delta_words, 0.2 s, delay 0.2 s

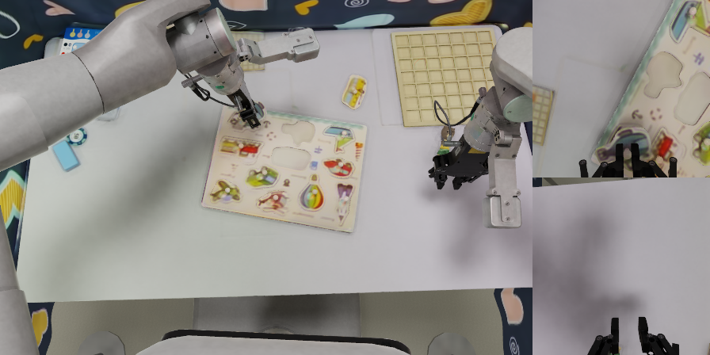R 311 756 209, -1 97 -24, -100 0 3, 21. L -39 766 357, 22 97 9, 33 1 -94, 8. Camera 839, -1 96 28, 100 1 0

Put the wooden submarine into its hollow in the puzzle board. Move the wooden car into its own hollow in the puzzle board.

R right 0 open 1 L right 46 down 6 near 9 ccw 17 tipright 1 close 8
